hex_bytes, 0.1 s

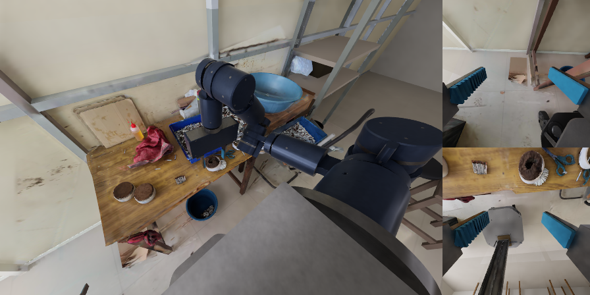R -24 434 314, 0 100 0, 86 0 51, 76. L -542 764 -78, -44 69 57, 78 -1 62, 92. Base. Head -38 50. Camera 656, 1 76 65, 100 -1 0

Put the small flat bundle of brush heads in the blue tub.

8008008008008008002AA80080080080080080001283B819808800800
